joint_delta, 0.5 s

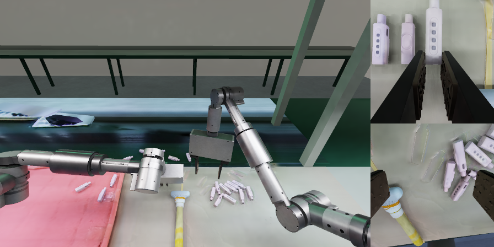R joints 157 -114 -70 -62 0 125 39, 537 -83 88, -16 4 -99, -26 -97 1, 77. L joints 25 86 -24 -97 -38 92 -94, 528 84 37, 43 1 -90, 0 -100 -1, 13. Torso joints 85. Base. Camera 78 1 615, 83 0 -55, 1 -100 0

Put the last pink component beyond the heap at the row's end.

R500500500500500500500501 L511504514512512482498497 B500500500
